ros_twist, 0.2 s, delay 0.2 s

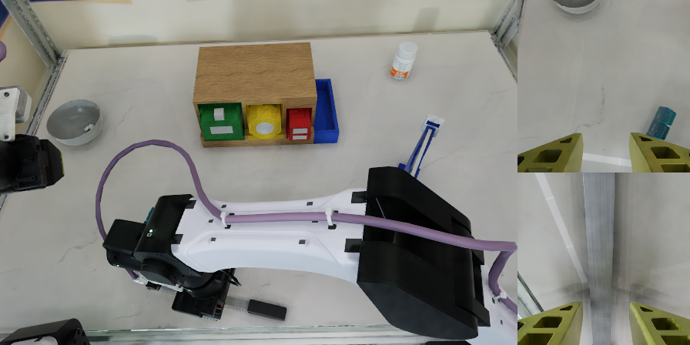R 111 111 19, -1 -5 -100, 97 -25 1, 29. L 238 342 212, 50 8 -86, 15 -99 -1, 29. Camera -41 14 619, 54 4 -84, -1 -100 -5

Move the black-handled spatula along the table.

right_twist: {linear: {x: 0.000, y: 0.003, z: 0.001}, angular: {x: 0.00, y: 0.00, z: 0.00}}
right_gripper: {position: 0.030}
left_twist: {linear: {x: 0.000, y: 0.000, z: 0.000}, angular: {x: 0.00, y: 0.00, z: 0.00}}
left_gripper: {position: 0.030}
